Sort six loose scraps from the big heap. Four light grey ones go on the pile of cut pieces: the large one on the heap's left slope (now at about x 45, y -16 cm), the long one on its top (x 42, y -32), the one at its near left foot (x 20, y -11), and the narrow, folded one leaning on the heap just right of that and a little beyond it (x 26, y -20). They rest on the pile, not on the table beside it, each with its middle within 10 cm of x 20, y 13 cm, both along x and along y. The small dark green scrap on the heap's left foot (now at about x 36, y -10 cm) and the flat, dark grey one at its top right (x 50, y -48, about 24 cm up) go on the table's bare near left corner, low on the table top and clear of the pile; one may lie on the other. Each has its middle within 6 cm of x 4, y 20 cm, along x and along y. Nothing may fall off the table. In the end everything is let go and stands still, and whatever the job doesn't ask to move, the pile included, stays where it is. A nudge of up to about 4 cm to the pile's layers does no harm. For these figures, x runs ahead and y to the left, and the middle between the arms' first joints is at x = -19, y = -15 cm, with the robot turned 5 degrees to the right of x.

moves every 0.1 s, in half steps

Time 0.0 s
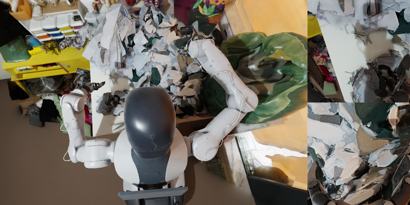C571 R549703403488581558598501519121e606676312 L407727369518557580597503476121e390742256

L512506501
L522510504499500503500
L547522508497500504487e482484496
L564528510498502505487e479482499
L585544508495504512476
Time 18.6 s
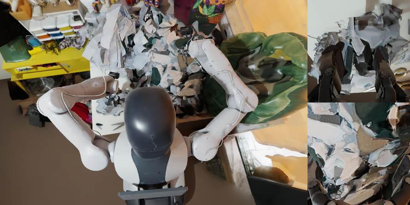C571 R549703403488581558598501519121e606676312 L433763361493597522597512481044e401647302

L538462492504544491495
L543472492504548491495
L550486488504552489493
L552494487504550489495e483508493
L553506484504550489493e486516503
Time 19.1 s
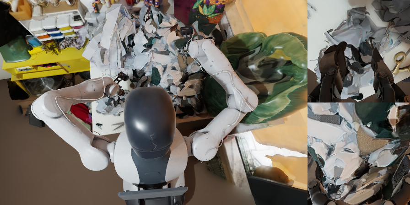C571 R549703403488581558598501519121e606676312 L446758358512596524579505439036e399644298

L561512483503552487495
L561518483502552490494
L561520483502550490500
L559520484504550491495
L555520485504548491500
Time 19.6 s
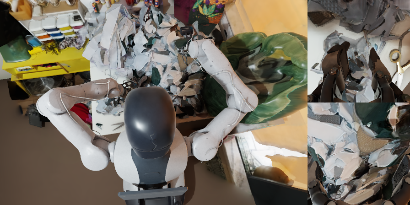C571 R549703403488581558598501519121e606676312 L461763353531594516543502410028e401648303

L549518486503542492495e506528524
L544516489501536493500e506528524
L538512492501528493500
L531510495502522495500
L522506495501516497500
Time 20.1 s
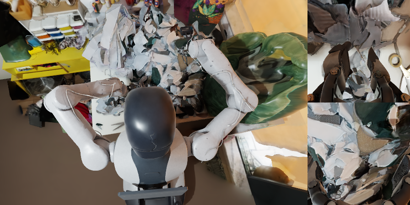C571 R549703403488581558598501519121e606676312 L470766350539592508517501401025e403653307

L514504497501512497500
L509502500501506497500
hold
hold
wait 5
L499504503505498502500
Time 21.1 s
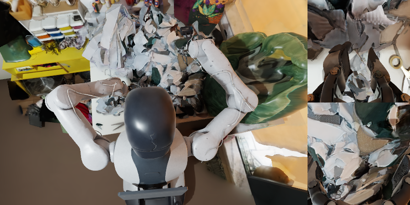C571 R549703403488581558598501519121e606676312 L471766350540591506513501401025e403654308

L500508504512496501500
L500516500518494500500
L497524504523490502500
L496528500525488501500
L497530499527488500500
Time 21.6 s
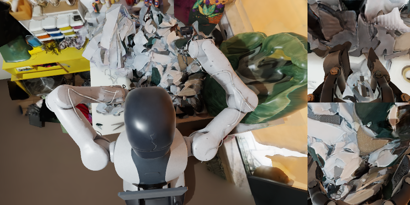C571 R549703403488581558598501519121e606676312 L472771353538587531521524405025e403656309

L499532498521490501500
L502532499516492501500
L509534504510496502500
L513538504
L512530510
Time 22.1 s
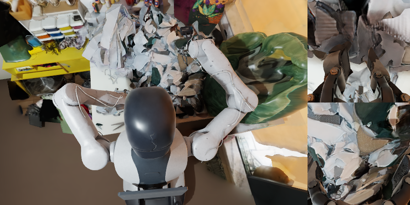C571 R549703403488581558598501519121e606676312 L474779355535584541526534409025e406662314

L509522509
L504512504
L502504504
hold
hold
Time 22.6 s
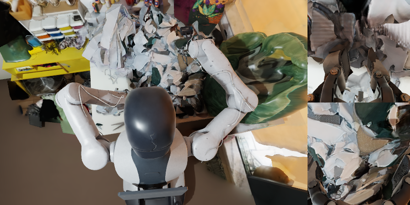C571 R549703403488581558598501519121e606676312 L475781356535584541526534409024e407664315

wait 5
L500498500
hold
L500500500500500500476
L499500498500500500476
L498498501500500500486
L499500498500500500494
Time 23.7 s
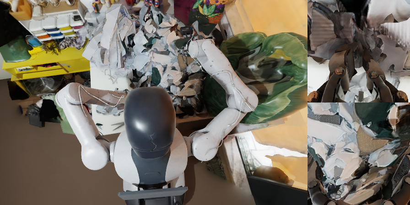C571 R549703403488581558598501519121e606676312 L475781356535584541526534409007e407664315

L499500498500500500494
L500500500500500500494
hold
L500502500
L501506502
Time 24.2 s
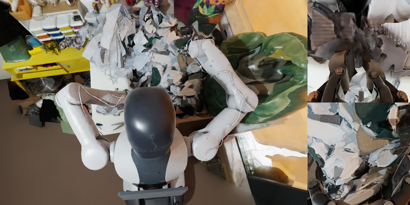C571 R549703403488581558598501519121e606676312 L475781356535584541526534409007e407664315

L504508503
L500500500
L500500500
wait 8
L496486500
L492472502
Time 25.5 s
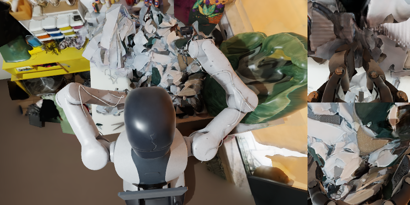C571 R549703403488581558598501519121e606676312 L475780356536584541525534409007e406663315

L485452501496494497494
L478442500493486495494
L474432502487478493494
L475428499482472491494
L466424495478464487494
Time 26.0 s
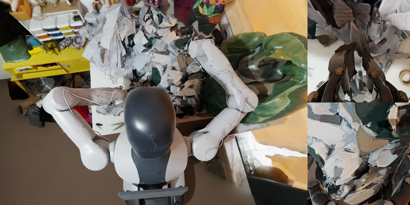C571 R549703403488581558598501519121e606676312 L468766355533588536542520412007e398655305

L455424487474458484494e431482430
L443434480471454483494e425494423
L437446474471454483494
L428460465471456483494
L421470459469456484494
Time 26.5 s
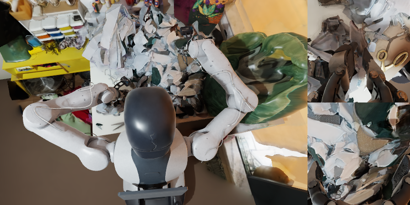C571 R549703403488581558598501519121e606676312 L452754348532592523574491434007e381655287

L421478459472456485494
L426482464475458486494
L431492466475460486494
L435496470475462486494
L443504475480468488494
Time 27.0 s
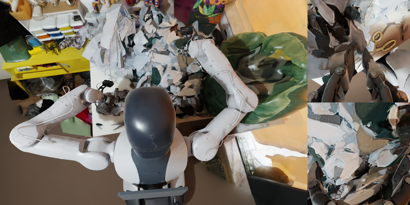C571 R549703403488581558598501519121e606676312 L434752339535593513589471465007e371662270

L452508480484474490494e472556449
L465522484489482492494
L475534490495488494494
L487534491496494497522
L495528494497496499522
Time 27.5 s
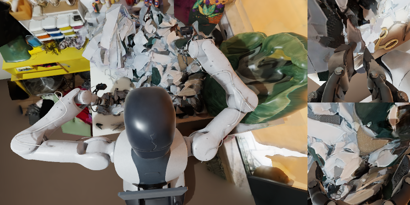C571 R549703403488581558598501519121e606676312 L426758336539592511591464481016e366671262

L498516496499498498518
L496508497498500501505
hold
hold
hold
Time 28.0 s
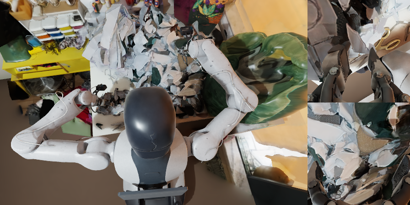C571 R549703403488581558598501519121e606676312 L425760335538592510591464482027e366672263

hold
hold
L497486499
L495472498
L496452509503492496500
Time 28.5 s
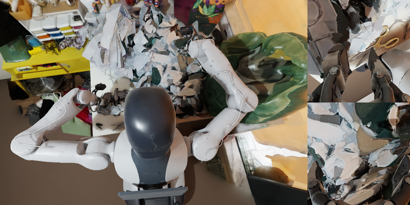C571 R549703403488581558598501519121e606676312 L424755335538592510592464482027e366672261

L502438517506488495500
L523424537511476490500
L543418554513464487500
L572428567516458487500
L593446572516454487500
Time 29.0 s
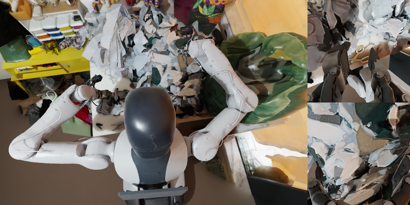C571 R549703403488581558598501519121e606676312 L434737349541586532589455507027e367670262

L605468566514456488500
L610480563512458489500
L613486559512460489500
L616486560512458489500
L616488560512458489500
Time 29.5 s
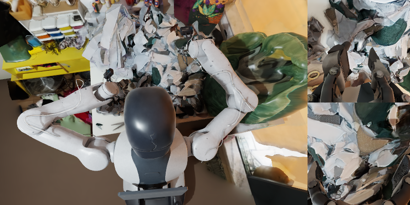C571 R549703403488581558598501519121e606676312 L461730367530575559573442536027e381657287

L618486564512458489500
L618490564514458488500
L620490565514458488500
L618498559512460487500
L615500558513460487500
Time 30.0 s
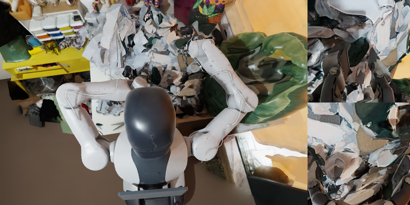C571 R549703403488581558598501519121e606676312 L488727384510563577547429552027e414655313

L600506550511464490505
L590506544509470491505
L570504536507476492500
L557504527506480495500e594512504
L538504521504484496500e572500495
